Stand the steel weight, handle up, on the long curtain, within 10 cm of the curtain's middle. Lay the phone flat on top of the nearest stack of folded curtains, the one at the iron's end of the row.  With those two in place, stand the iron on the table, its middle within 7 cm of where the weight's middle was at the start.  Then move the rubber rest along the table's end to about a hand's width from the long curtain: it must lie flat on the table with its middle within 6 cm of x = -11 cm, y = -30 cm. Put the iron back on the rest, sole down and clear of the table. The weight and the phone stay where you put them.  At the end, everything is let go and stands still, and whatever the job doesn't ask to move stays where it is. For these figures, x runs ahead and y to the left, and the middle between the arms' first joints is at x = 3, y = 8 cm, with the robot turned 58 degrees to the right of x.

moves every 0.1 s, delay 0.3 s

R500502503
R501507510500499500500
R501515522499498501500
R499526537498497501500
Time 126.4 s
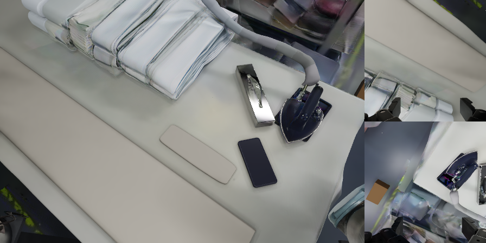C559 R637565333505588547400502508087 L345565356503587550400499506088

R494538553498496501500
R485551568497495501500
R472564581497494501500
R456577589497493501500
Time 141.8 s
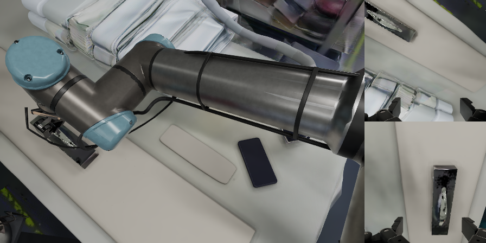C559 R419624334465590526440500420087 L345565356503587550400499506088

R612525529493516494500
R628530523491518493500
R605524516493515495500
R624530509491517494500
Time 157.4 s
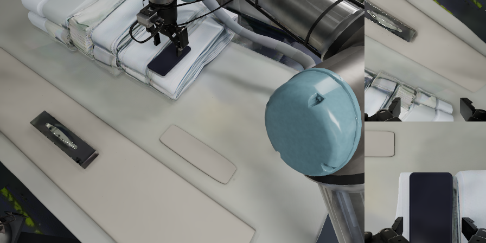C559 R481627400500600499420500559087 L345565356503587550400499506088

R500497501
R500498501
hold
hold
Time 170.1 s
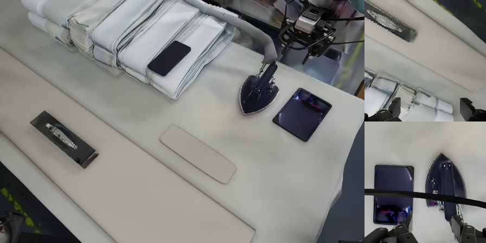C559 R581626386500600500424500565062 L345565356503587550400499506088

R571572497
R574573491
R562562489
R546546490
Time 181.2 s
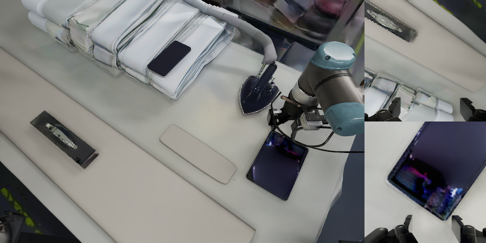C559 R573664344500600500400500493062 L345565356503587550400499506088

R478504497500467500500
R484503497500476500500
R489502498500484500500
R494501499500491500500
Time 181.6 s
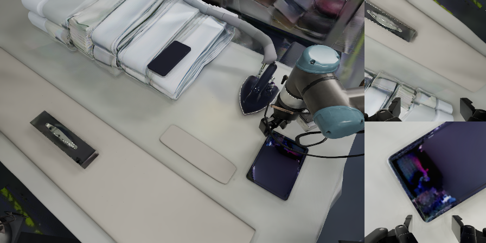C559 R566665343500600500410500456062 L345565356503587550400499506088

R496501500500495500500
R498501500
hold
hold
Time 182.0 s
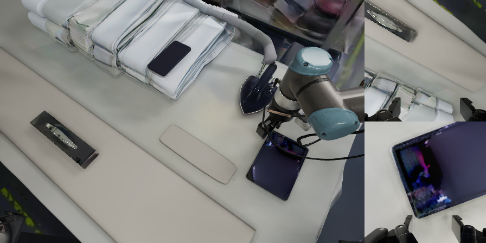C559 R563666343500600500419500441062 L345565356503587550400499506088

hold
hold
hold
R500504500499500500525
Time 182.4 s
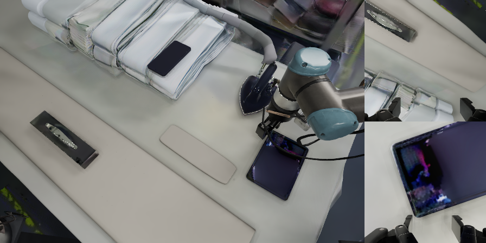C559 R563666343500600500420500440062 L345565356503587550400499506088

R500509500499500500525
R500513500500500500525
R500516500500500500525
R501515499500500500517
R501514498
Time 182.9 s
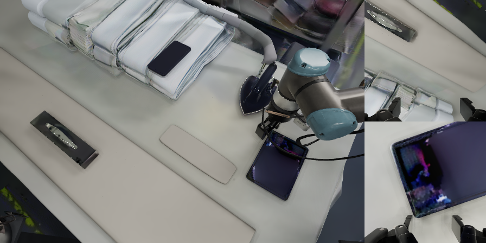C559 R563667343500600500420500440066 L345565356503587550400499506088

R501510498
R501508497
R501505495
R502503493
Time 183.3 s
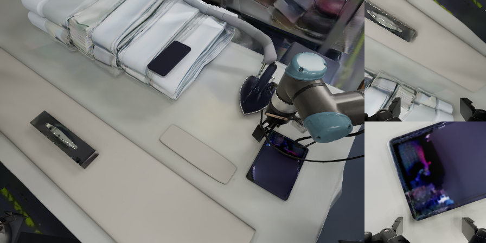C559 R563670343500600500420500440087 L345565356503587550400499506088

R502502489
R503501485
R506500483
R508500481
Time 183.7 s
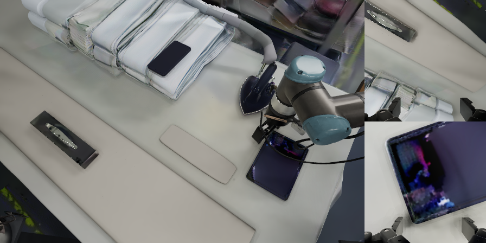C559 R563672342500600500420500440087 L345565356503587550400499506088

R511500481
R512500480
R513500480
R514501478
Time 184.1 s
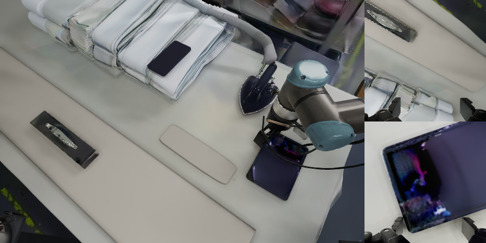C559 R564672339500600500420500440087 L345565356503587550400499506088

R514501478
R514501478
R511494483
R507488489
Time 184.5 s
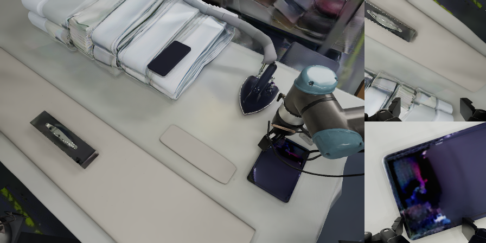C559 R567671334500600500420500440087 L345565356503587550400499506088

R500500500
hold
R500503502
R500503502
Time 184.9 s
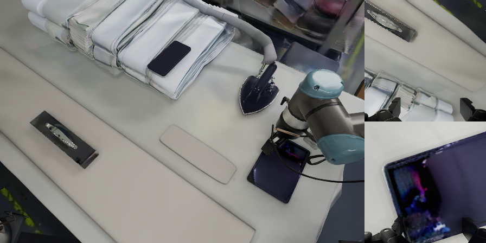C559 R568671332500600500420500440087 L345565356503587550400499506088

hold
hold
hold
R498492503
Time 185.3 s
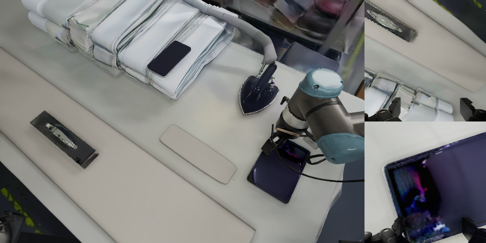C559 R568671332500600500420500440087 L345565356503587550400499506088

R496484505
R491478512
R486474517
R488479515
R491485511
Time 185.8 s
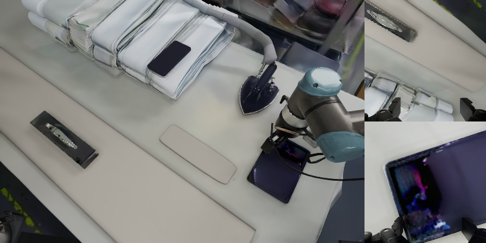C559 R568670333500600500420500440087 L345565356503587550400499506088

R495490506
R498494503
R499497501
hold
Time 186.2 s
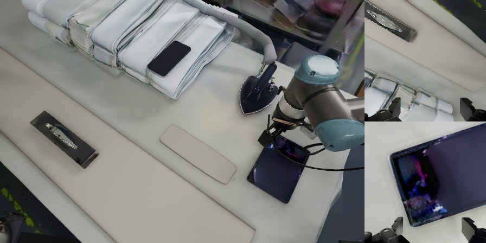C559 R565665336500600500420500440087 L345565356503587550400499506088

hold
R501501498
R501501498
R501502498
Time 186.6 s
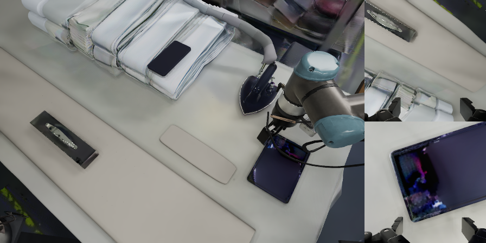C559 R564664337500600500420500440087 L345565356503587550400499506088

R501502499
hold
hold
hold
hold
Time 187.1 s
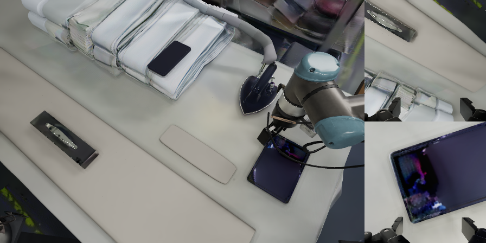C559 R564664337500600500420500440087 L345565356503587550400499506088

R501500500500501500500
R503500501500506500500
R508500502500513500500
R513500503500522500500
R518501504500530500500
R523501505500538500500
